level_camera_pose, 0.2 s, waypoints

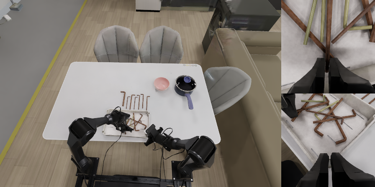R 51 992 341, -48 72 50, 72 0 70, 2. L -123 1024 373, 5 100 -2, 92 -5 -40, 5. Camera 1045, 0 83 56, 100 0 0
R513748335452572550572500570002 L469756343505600498592495460005

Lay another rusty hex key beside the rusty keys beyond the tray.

R513748335452573549572500570003 L469750343504600497592495460000
